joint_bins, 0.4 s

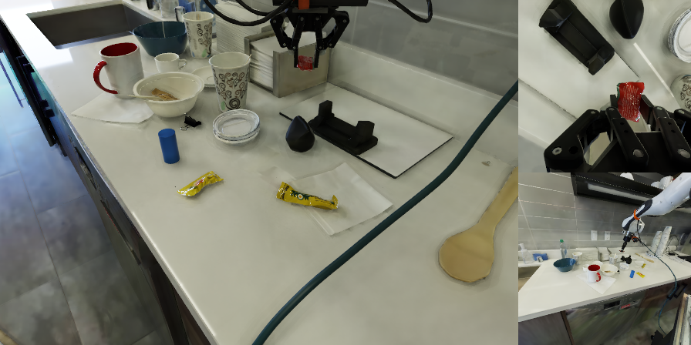R joints 11 28 -30 -100 28 132 -58, 676 -164 136, 18 7 -98, -44 90 -1, 31. Camera 69 -422 387, 67 40 -63, 51 -86 -1

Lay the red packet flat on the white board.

113 158 137 168 129 123 157 1
